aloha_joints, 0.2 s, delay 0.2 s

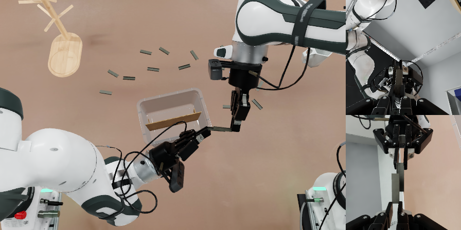R joints 13 -5 31 -125 38 86 -51, 149 -142 317, -74 10 -66, 66 -5 -75, 13. L joints -90 24 4 -150 160 69 -52, 141 -62 291, 37 -81 45, 70 -7 -71, 13. Camera -93 20 1037, 36 1 -93, -1 -100 -1
[-1.578, 0.424, 0.069, -2.615, 2.792, 1.207, -0.905, 0.15, 0.219, -0.079, 0.549, -2.190, 0.662, 1.502, -0.882, 0.15]

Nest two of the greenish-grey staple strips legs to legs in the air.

[-1.577, 0.426, 0.070, -2.613, 2.792, 1.204, -0.903, 0.00, 0.229, -0.028, 0.556, -2.157, 0.653, 1.521, -0.871, 0.00]
